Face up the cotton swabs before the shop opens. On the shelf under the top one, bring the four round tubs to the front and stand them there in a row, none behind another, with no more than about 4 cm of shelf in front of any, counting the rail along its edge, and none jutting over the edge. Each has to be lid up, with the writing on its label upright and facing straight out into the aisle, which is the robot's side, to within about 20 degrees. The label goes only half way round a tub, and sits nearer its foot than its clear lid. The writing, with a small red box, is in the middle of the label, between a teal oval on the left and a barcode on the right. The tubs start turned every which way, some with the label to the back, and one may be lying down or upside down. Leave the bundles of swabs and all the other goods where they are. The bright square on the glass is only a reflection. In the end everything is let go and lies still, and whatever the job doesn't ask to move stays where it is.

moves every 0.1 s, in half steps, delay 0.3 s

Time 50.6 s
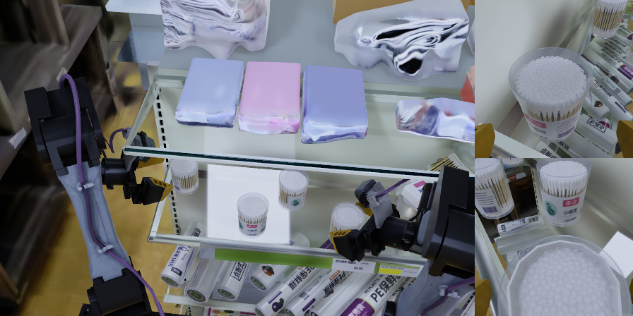C545 R552694400431544558565500576091 L460693431589536528531498405083

R501506498
R501506496
R501506496
R501506496
R501506496
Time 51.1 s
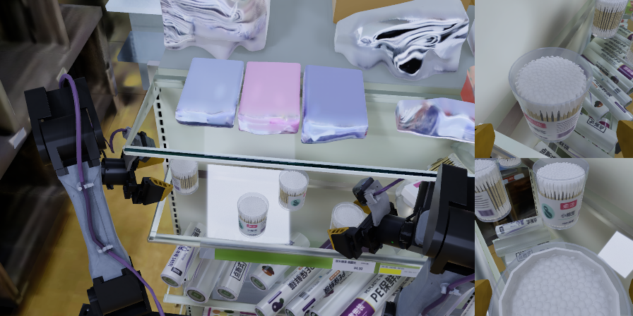C545 R552694401432544559566500575091 L460693431589536528531498405083

R501506496
R501506496
R501506496
R501506496
R501504498
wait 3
R500500500502500501460
R500500500502500501460
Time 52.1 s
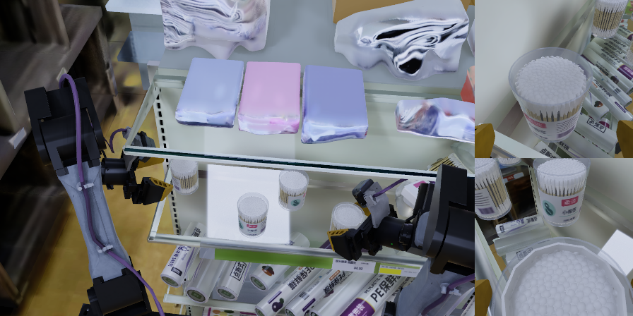C545 R552695400433544559566501575091 L460693431589536528531498405083

R500502500501500502476
R500500500500500500488
R499500498500500500488
R499502498498500501488
hold
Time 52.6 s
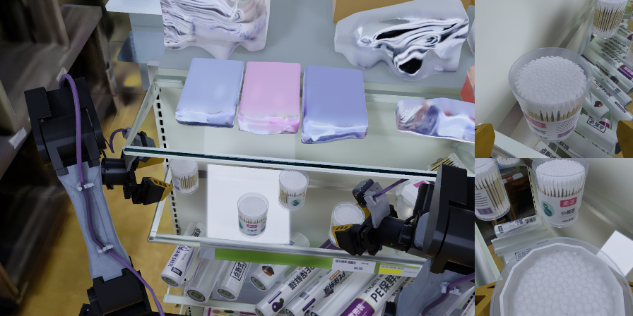C545 R552695401433544560566500575062 L460693431589536528531498405083

hold
R503494497
R505486494
R512474492500512500490
R519462492502522499490
R529458487502534499490
R534464481496544501490
R535474479490550501490
R536480481485554500490
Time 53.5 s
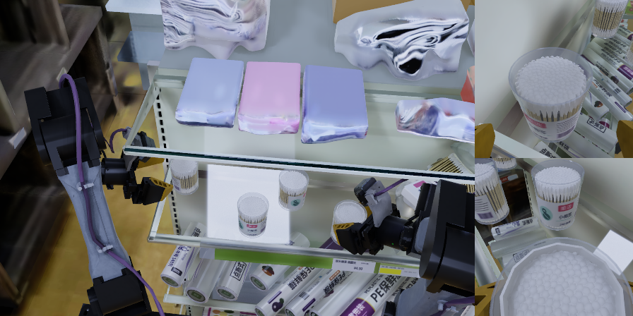C545 R553691399437543564570497571062 L460693431589536528531498405083

R532488488484558503490
R529496491482560503490
R524504497483562505490
R529504506487566504490
R532502509490570503490
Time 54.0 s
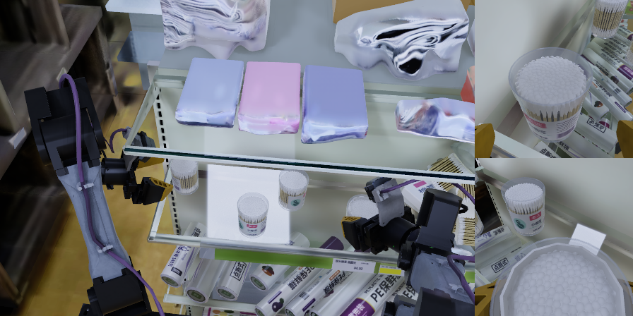C545 R558683396461544581589495546062 L460693431589536528531498405083

R537498512496574499490
R540492509502578499490
R544488508508582498490
R548484506512584498490
R550478506516586499490
